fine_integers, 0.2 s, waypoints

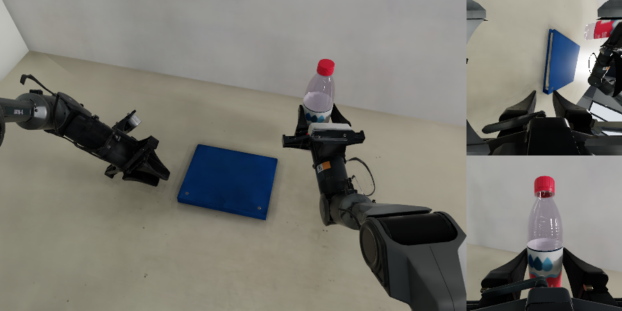R 593 -82 113, 94 33 11, 33 -94 -1, 61. L 389 206 48, 4 -72 -70, 12 -69 71, 30. Camera 18 -54 691, 58 16 -80, 26 -97 0
59318,-8229,11264,-19144,-3123,-21344,6072,38870,20583,4836,23363,1588,-163,3010

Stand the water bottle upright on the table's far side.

59516,-8215,11265,-18972,-3334,-21486,1970,39086,20434,5351,23098,1414,-102,2979
